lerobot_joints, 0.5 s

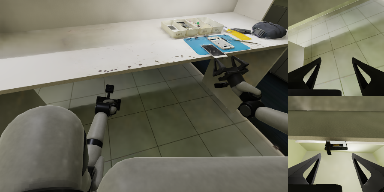R joints -13 62 -31 -95 -124 50 0, 594 -312 6, 90 21 39, -23 97 0, 89. L joints 5 13 0 -98 0 40 0, 598 275 -290, 75 13 -64, -1 -98 -20, 89. Torso joints 398. Base. Camera 63 62 318, 69 0 -72, 0 -100 0
{"right_j1.pos": -13.3, "right_j2.pos": 61.6, "right_j3.pos": -31.5, "right_j4.pos": -94.7, "right_j5.pos": -124.1, "right_j6.pos": 49.8, "right_j7.pos": -0.2, "right_grip.pos": 99, "left_j1.pos": 5.2, "left_j2.pos": 13.5, "left_j3.pos": 0.2, "left_j4.pos": -98.2, "left_j5.pos": 0.0, "left_j6.pos": 40.3, "left_j7.pos": 0.2, "left_grip.pos": 99, "t1.pos": 398.2, "forward.pos": 0.0, "left.pos": 0.0, "turn_left.pos": 0.0}

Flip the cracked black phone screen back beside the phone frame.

{"right_j1.pos": -12.4, "right_j2.pos": 59.0, "right_j3.pos": -30.8, "right_j4.pos": -92.8, "right_j5.pos": -124.6, "right_j6.pos": 50.8, "right_j7.pos": 0.9, "right_grip.pos": 100, "left_j1.pos": 5.2, "left_j2.pos": 13.5, "left_j3.pos": 0.2, "left_j4.pos": -98.2, "left_j5.pos": 0.0, "left_j6.pos": 40.3, "left_j7.pos": 0.2, "left_grip.pos": 99, "t1.pos": 398.2, "forward.pos": 0.0, "left.pos": 0.0, "turn_left.pos": 0.0}
